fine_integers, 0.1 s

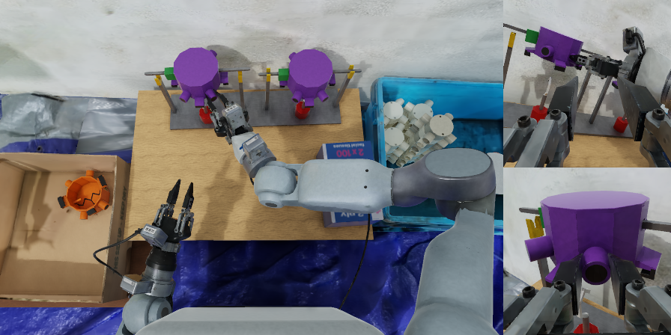R 575 114 378, 84 52 -14, 53 -85 0, 23. L 333 167 398, 95 -27 17, -31 -88 36, 34. Camera 143 1 1184, 28 1 -96, 0 -100 -2
57467,11407,37796,-20539,-5868,-17768,2298,33295,16660,39790,17622,829,19803,3404

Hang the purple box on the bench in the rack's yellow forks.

57489,11340,37452,-20459,-5749,-17922,0,33304,16686,39805,17620,844,19812,3428
